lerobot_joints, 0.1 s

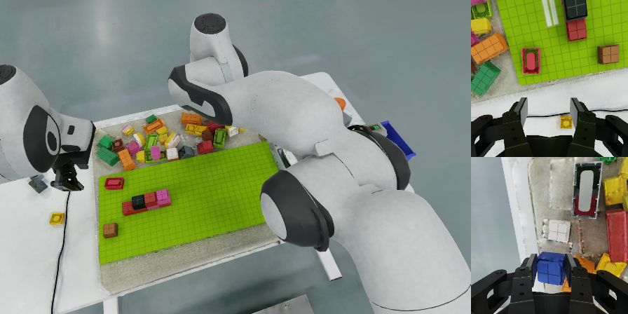R joints 10 62 0 -54 -1 133 60, 848 -97 125, 31 5 -95, -95 8 -30, 32. L joints -3 18 4 -115 -1 137 59, 620 262 174, 7 1 -100, -97 22 -6, 49. Camera 150 0 809, 54 -15 -82, -27 -96 0
{"right_j1.pos": 9.7, "right_j2.pos": 61.7, "right_j3.pos": 0.3, "right_j4.pos": -53.8, "right_j5.pos": -0.9, "right_j6.pos": 133.4, "right_j7.pos": 59.7, "right_grip.pos": 38, "left_j1.pos": -2.9, "left_j2.pos": 18.3, "left_j3.pos": 3.7, "left_j4.pos": -114.8, "left_j5.pos": -1.0, "left_j6.pos": 137.0, "left_j7.pos": 59.2, "left_grip.pos": 58}

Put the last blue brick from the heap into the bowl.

{"right_j1.pos": 8.5, "right_j2.pos": 53.2, "right_j3.pos": 0.7, "right_j4.pos": -67.4, "right_j5.pos": -0.6, "right_j6.pos": 138.4, "right_j7.pos": 58.6, "right_grip.pos": 0, "left_j1.pos": -2.9, "left_j2.pos": 18.3, "left_j3.pos": 3.7, "left_j4.pos": -114.8, "left_j5.pos": -1.0, "left_j6.pos": 137.0, "left_j7.pos": 59.2, "left_grip.pos": 58}
